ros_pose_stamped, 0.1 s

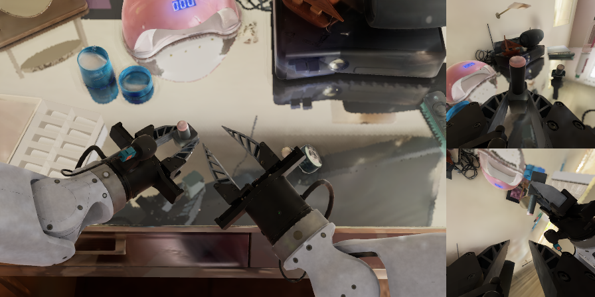R 387 34 187, 74 66 12, -59 73 -33, 32. L 452 87 82, 70 -63 -33, -70 -69 -17, 27. Camera 0 4 870, 48 3 -88, 2 -100 -2
right_pose: {position: {x: 0.3871, y: 0.0344, z: 0.1873}, orientation: {x: -0.336, y: 0.571, z: 0.141, w: 0.736}}
right_gripper: {position: 0.0323}
left_pose: {position: {x: 0.4519, y: 0.0868, z: 0.0817}, orientation: {x: 0.732, y: -0.358, z: 0.557, w: 0.160}}
left_gripper: {position: 0.0267}

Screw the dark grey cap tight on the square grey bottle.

right_pose: {position: {x: 0.3689, y: 0.0149, z: 0.2003}, orientation: {x: -0.336, y: 0.572, z: 0.138, w: 0.735}}
right_gripper: {position: 0.0330}
left_pose: {position: {x: 0.4486, y: 0.0913, z: 0.0731}, orientation: {x: 0.763, y: -0.338, z: 0.524, w: 0.173}}
left_gripper: {position: 0.0000}
